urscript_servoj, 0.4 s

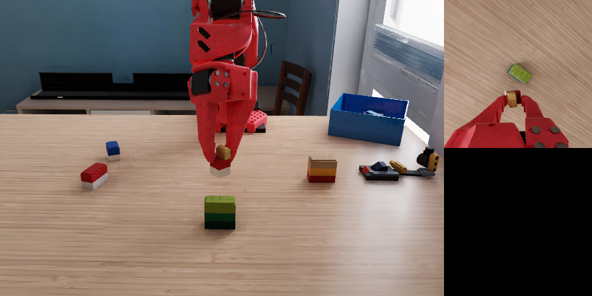R joints 4 -5 19 51 -47, 248 -23 68, 42 -3 -91, 53 -81 27, 17. Camera 652 -14 245, -92 -1 -40, -1 100 0
servoj([0.0728, -0.0911, 0.3366, 0.8896, -0.8251])
rq_move(218)

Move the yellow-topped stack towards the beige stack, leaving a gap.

servoj([-0.0016, -0.6325, 1.0957, 0.6563, -0.8429])
rq_move(229)
